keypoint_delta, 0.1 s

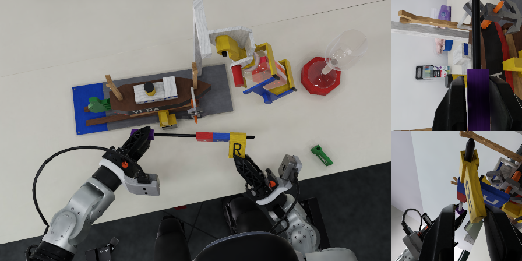R 83 707 86, -64 -34 68, 7 86 50, 19. L -95 693 130, 57 28 77, 3 93 -37, 15. Camera 844, 0 98 19, 100 0 0

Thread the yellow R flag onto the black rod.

R508503493500495498501503503 L500500500499486506500514495
